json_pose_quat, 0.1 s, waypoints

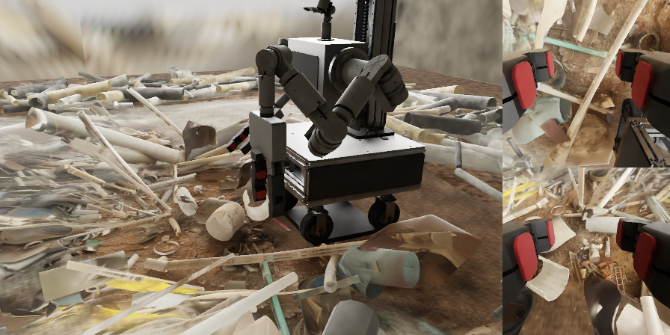R 246 -395 272, 79 31 -53, 25 -95 -19, 106. L 408 420 350, -2 -1 -100, -1 -100 1, 106. Camera 895 1618 946, -32 -88 -34, -94 34 0
{"right": {"position": [0.246, -0.395, 0.272], "rotation": [0.142, -0.873, -0.068, -0.462], "gripper": 0.106}, "left": {"position": [0.408, 0.420, 0.350], "rotation": [0.007, 1.000, -0.007, -0.012], "gripper": 0.106}}

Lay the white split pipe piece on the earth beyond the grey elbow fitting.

{"right": {"position": [0.222, -0.387, 0.250], "rotation": [0.150, -0.885, -0.166, -0.409]}, "left": {"position": [0.407, 0.421, 0.349]}}
